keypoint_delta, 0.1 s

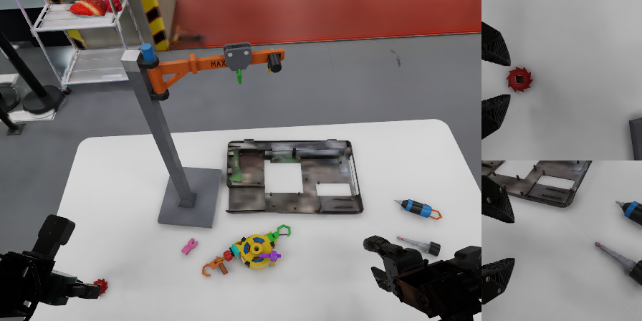R 256 770 247, -15 85 50, 25 52 -82, 48. L -398 789 195, 6 98 21, 96 0 -27, 39. Camera 845, -4 82 56, 100 5 0

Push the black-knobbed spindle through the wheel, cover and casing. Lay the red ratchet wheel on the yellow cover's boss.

R529500509508504499496505486 L500500500504500500495500502
